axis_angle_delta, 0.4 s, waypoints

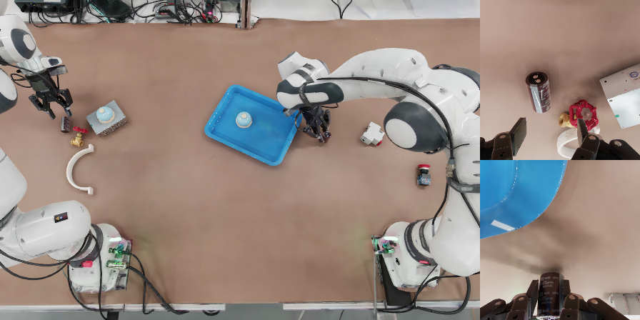R 399 -294 29, -51 -51 -69, 71 -70 -2, 29. L 474 726 75, -55 -15 -82, 15 -99 7, 57. Camera -70 35 1045, 35 0 -94, 0 -100 0

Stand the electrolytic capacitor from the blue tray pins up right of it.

right position: 0.3 0.1 -0.6; rotation: 0.18 -0.98 0.05 1.0; gripper: 0.0
left position: -0.4 1.7 -4.8; rotation: 0.23 0.97 -0.07 11.2; gripper: 5.7
